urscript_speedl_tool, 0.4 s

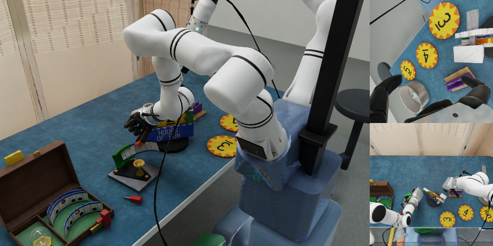R 37 528 1107, 54 84 2, -83 54 -12, 97, tips -1 72 143, -9 155 156, -18 81 95, -35 85 84, -51 84 72. L -163 684 903, -29 91 -28, -17 24 96, 2, tips -1 95 114, 20 103 151, 26 76 99, 42 76 86, 54 81 69. Camera 762, 0 55 84, 100 0 0

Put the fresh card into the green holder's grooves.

speedl(in_tool([0.000, 0.000, 0.000, 0.00, 0.00, 0.00]), a=5) # right
rq_move(1) # right
set_thumb([0.000, 0.000, 0.000]) # right
set_index([0.000, 0.000, 0.000]) # right
set_middle([0.000, 0.000, 0.000]) # right
set_ring([0.000, 0.000, 0.000]) # right
set_little([0.000, 0.000, 0.000]) # right
speedl(in_tool([0.003, 0.002, 0.000, 0.05, 0.00, -0.07]), a=5) # left
rq_move(255) # left
set_thumb([0.000, 0.000, 0.000]) # left
set_index([0.000, 0.000, 0.000]) # left
set_middle([0.000, 0.000, 0.000]) # left
set_ring([0.000, 0.000, 0.000]) # left
set_little([0.000, 0.000, 0.000]) # left
